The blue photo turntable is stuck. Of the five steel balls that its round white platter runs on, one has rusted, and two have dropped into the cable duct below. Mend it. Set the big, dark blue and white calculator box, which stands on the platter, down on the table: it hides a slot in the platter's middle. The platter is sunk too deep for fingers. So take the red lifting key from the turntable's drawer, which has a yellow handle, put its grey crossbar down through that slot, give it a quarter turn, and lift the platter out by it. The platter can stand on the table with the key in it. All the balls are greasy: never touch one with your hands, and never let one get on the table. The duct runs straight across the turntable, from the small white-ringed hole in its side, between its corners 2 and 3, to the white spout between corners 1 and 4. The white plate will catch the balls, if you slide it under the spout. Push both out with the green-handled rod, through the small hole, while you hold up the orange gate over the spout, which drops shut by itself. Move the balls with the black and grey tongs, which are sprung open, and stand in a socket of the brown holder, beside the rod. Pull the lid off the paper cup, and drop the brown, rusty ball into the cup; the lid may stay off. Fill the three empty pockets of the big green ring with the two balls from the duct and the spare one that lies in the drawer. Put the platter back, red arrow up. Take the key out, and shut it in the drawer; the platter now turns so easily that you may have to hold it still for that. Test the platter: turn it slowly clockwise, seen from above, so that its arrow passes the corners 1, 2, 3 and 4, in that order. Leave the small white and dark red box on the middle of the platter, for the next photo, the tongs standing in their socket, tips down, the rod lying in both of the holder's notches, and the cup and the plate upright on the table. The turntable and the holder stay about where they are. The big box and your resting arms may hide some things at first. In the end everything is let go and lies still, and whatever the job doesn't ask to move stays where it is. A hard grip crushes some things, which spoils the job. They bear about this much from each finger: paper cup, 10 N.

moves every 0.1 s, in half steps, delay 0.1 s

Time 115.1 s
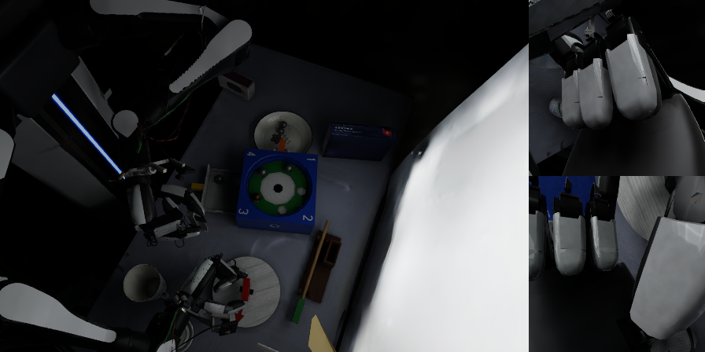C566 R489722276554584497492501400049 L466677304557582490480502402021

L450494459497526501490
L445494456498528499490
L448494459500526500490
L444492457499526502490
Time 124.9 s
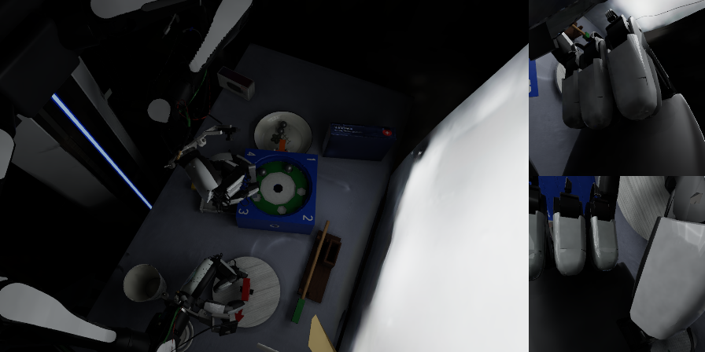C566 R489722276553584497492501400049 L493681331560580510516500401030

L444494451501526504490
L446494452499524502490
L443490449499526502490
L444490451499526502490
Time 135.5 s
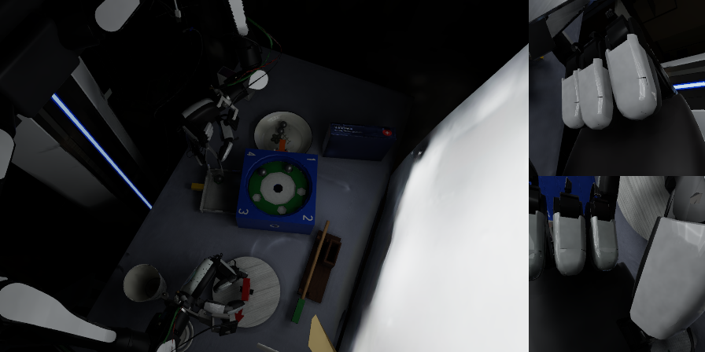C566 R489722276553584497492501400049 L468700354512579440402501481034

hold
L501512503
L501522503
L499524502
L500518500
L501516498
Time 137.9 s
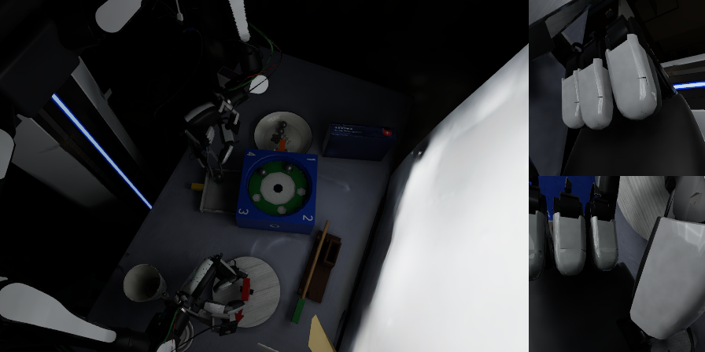C566 R489722276553584497492501400049 L468703355512580441402500481030

L513408492494500498490
L538420472490496497490
L562428454487494496490
L570452451488492498490
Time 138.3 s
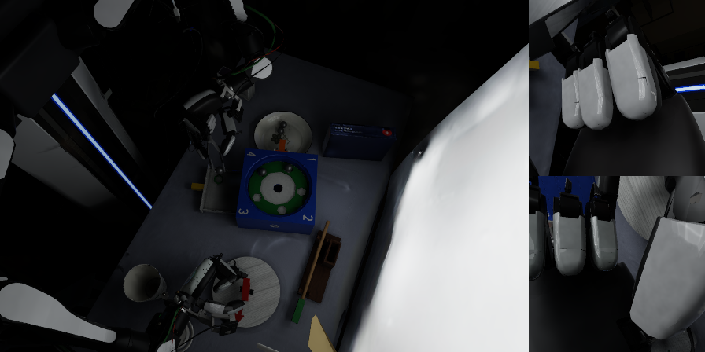C566 R489722276553584497492501400049 L472688351513578439402500480030

L569468452490492499490
L560478456494494500490
L562484456496494499490
L566492458498492499490
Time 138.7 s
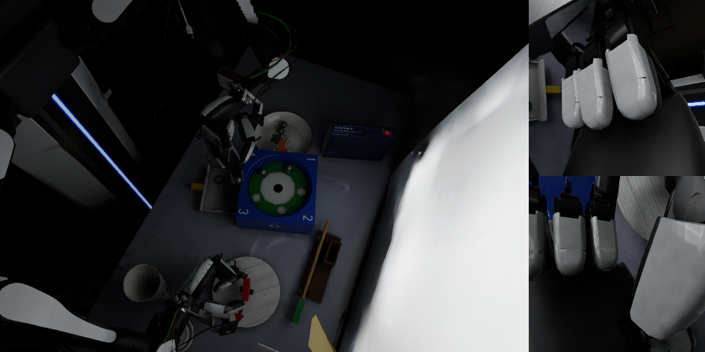C566 R489722276553584497492501400049 L485682343516575436403499474030

L566496458499492497490
L566496458501492498490
L568496456502490501490
L567496458502490501490
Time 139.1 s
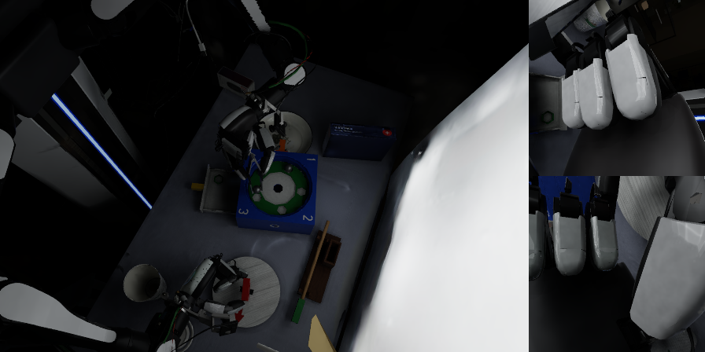C566 R489722276553584497492501400049 L497682335520576438405499468030

L565504459502490501490
L557510465504492499490
L547512469504494499490
L532506477502496501490
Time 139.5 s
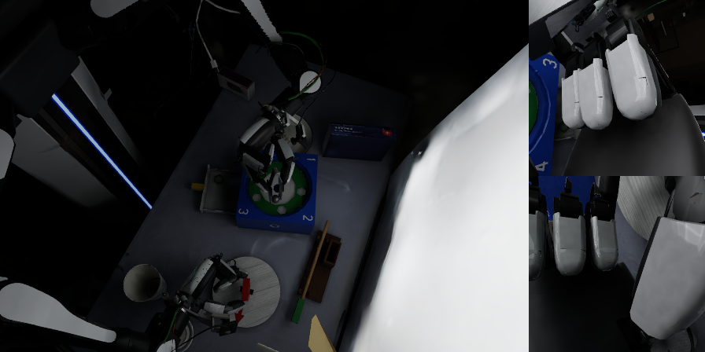C566 R489722276553584497492501400049 L509684329523578442407500462030

L517514486
L506520495
L501522498
L500522500
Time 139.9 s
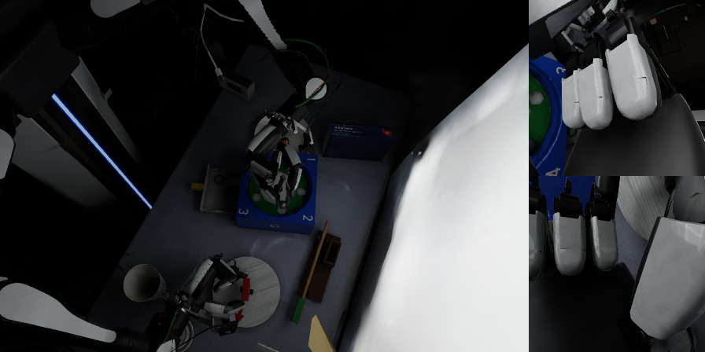C566 R489722276553584497492501400049 L512686326524579443408500461030

L501516498
L501508496
L501508496
L501510496
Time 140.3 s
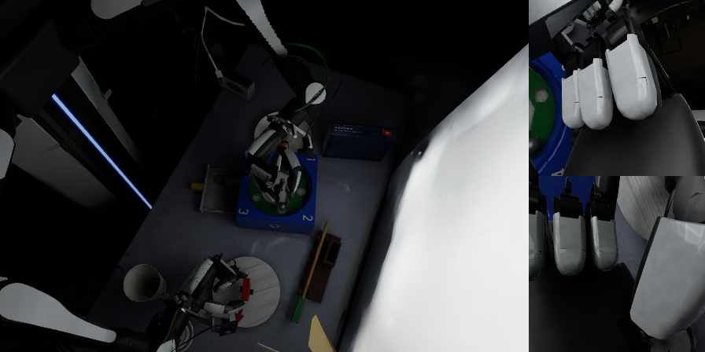C566 R489722276553584497492501400049 L512690326524579443408500461030

L501512496
L499506496
hold
hold
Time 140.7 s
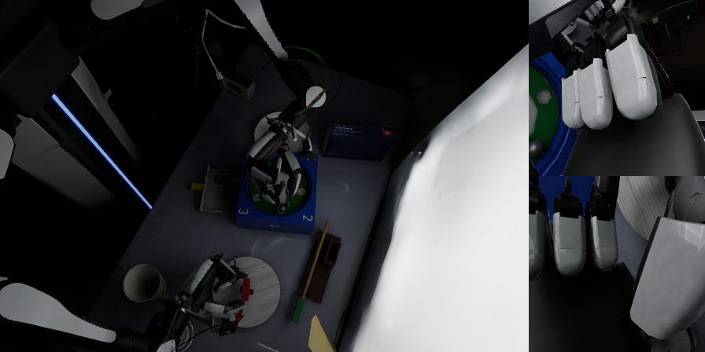C566 R489722276553584497492501400049 L512692326524579443408500461030

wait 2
L501498498500498500514
L500498500500498500513
L500498500500500500510
L500500500500500500505
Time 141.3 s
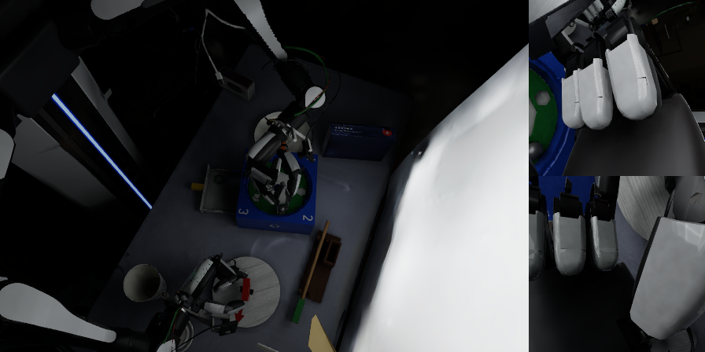C566 R489722276553584497492501400049 L512692325524579443408499461032

hold
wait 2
L500468506
L501432511503496499500
L504430526506482495500
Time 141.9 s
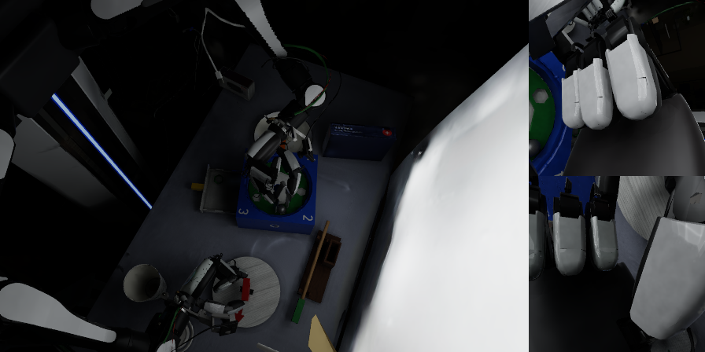C566 R489722276553584497492501400049 L512689326523580445408500460034

L506452542510470495500
L500482552516464495500
L499492552516464495500
L498492547514464494500
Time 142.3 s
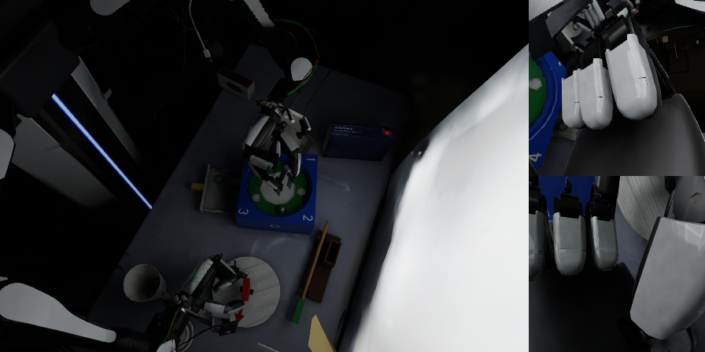C566 R489722276553584497492501400049 L513682333534584458418505444034

L500492548513462493500
L500492548511462493500
L497494549511462493500
L497496549511462493500
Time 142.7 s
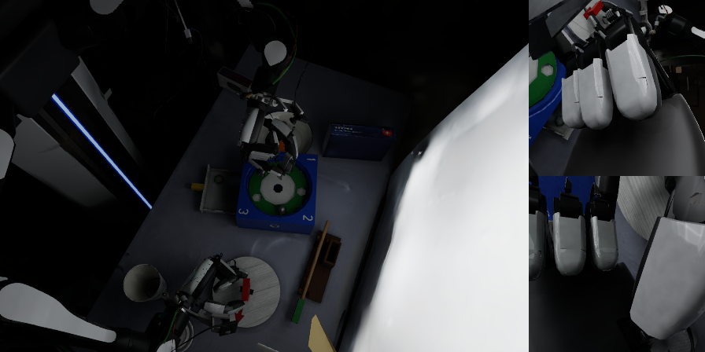C566 R489722276553584497492501400049 L514681342546586476435514425034

L497496549509462492500
L499496550507462492500
L499498552507460492500
L498500554506460494500
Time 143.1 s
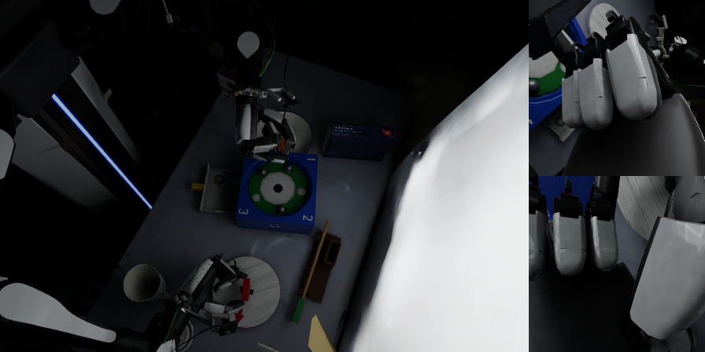C566 R489722276553584497492501400049 L514681352553585495458521412034

L498500554502460492500
L497502556500460492500
L499506558502460492500
L498506560500460492500
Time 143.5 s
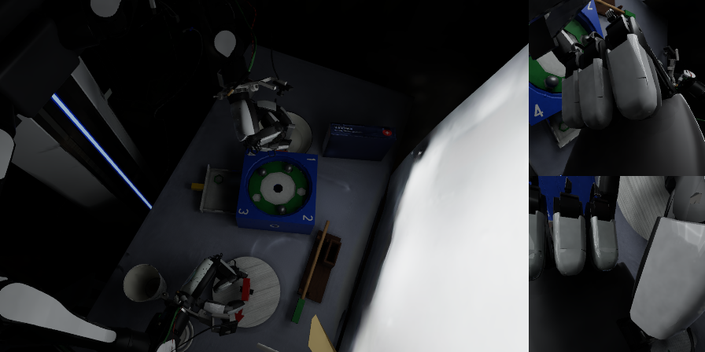C566 R489722276553584497492501400049 L515682363555583512485524404034

L498506560498460493500
L500506561497462491500
L504508562498464487500
L504514568495462488500
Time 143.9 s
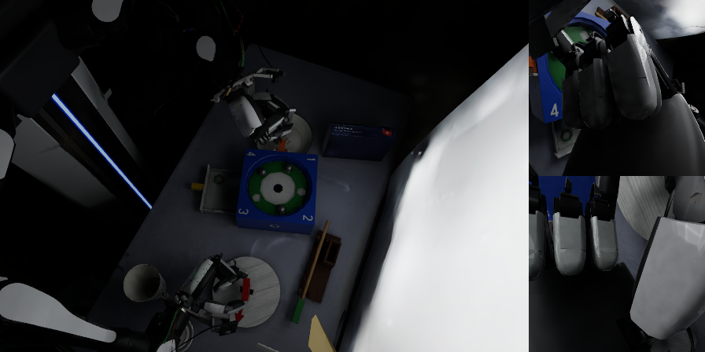C566 R489722276553584497492501400049 L515684375552581526513523404034

L505518571493462487500
L501512542497478491500
L501512542494482492500
L504516554488478490500
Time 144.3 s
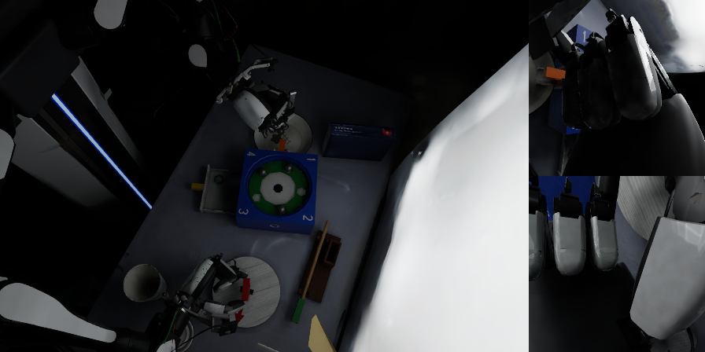C566 R489722276553584497492501400049 L516687387550579534535518408034

L506518556494478492500
L506518554493482489500
L505518552487484488500
L506520556491484489500
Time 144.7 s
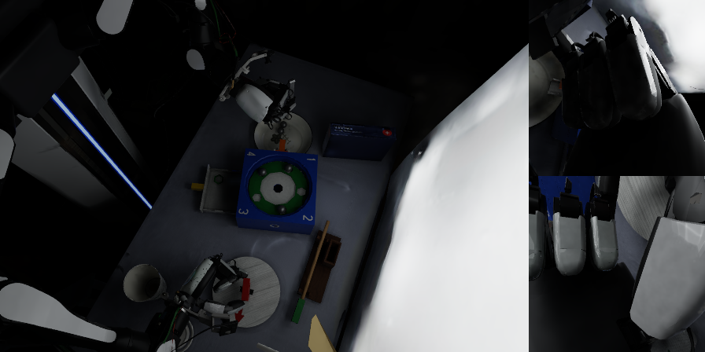C566 R489722276553584497492501400049 L517690397549579535549509413034

L504514541494488492500
L503516524495494494500
L502522513497496497500
L501524511497498497500
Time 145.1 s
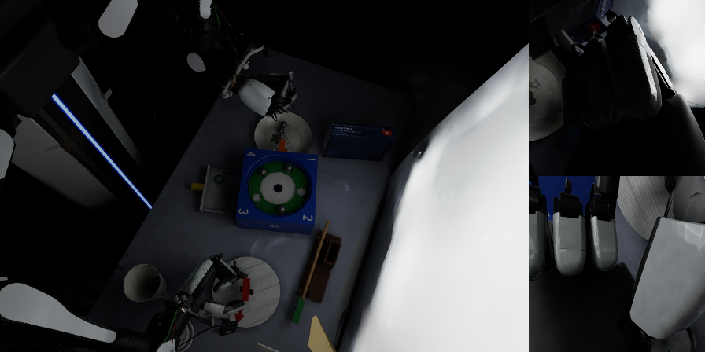C566 R489722276553584497492501400049 L518694404550579536555503417034

L501520509
L501516509499498497500
L502514507
L500514506499498497500
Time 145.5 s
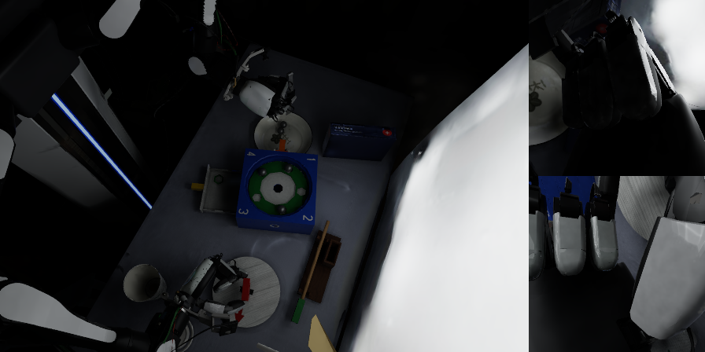C566 R489722276553584497492501400049 L518697406550579535557501418034

L500516506
L501512504
L501506504
hold
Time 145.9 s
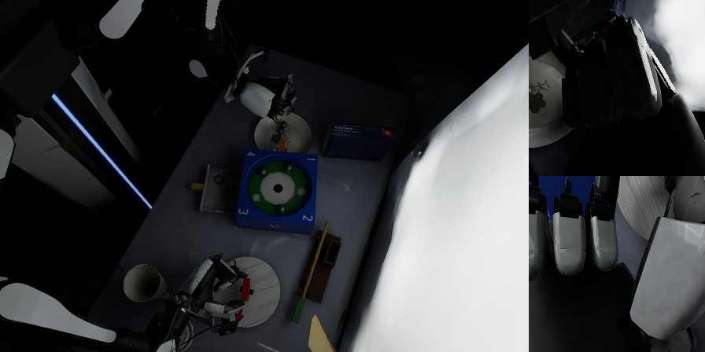C566 R489722276553584497492501400049 L518700407550579536557500418034

hold
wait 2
L507502490500488506500
L516504482500474513500
L518504470497470518500
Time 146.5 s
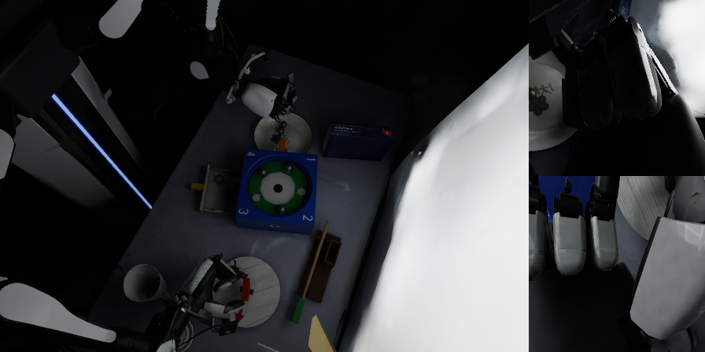C566 R489722276553584497492501400049 L519701408546579540563503422034

L517506465494472519500
L518508468496472520500
L520508469497472518500
L515516473494478513500
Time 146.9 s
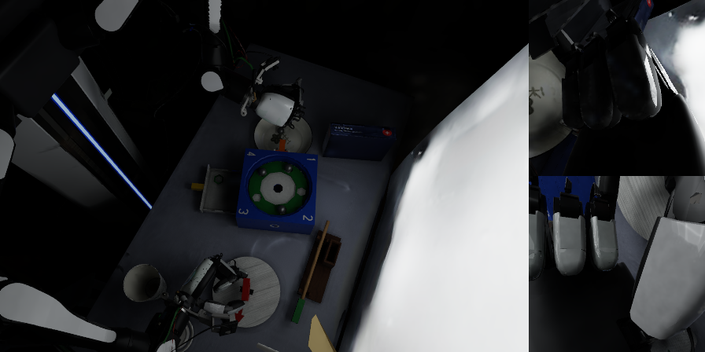C566 R489722276553584497492501400049 L522701404527583549577512437034

L507524477496486507500
L502518488499494504500
L498518493
L499514497
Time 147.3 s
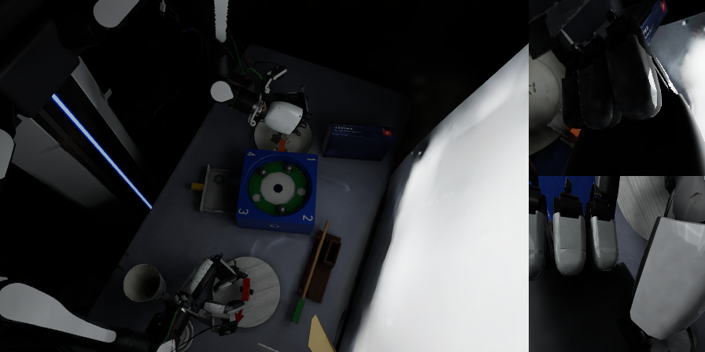C566 R489722276553584497492501400049 L523705400518586549581515444034

L498516499
L496514501
L496512499
L499512497
